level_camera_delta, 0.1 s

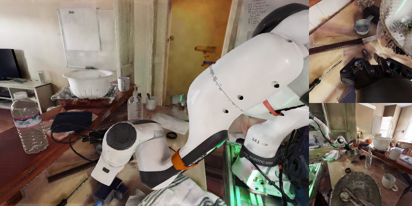R -149 484 475, -24 81 53, 91 -1 41, 43. Camera 505, 2 38 93, 100 -4 0

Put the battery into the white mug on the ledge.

R499505503500500500500
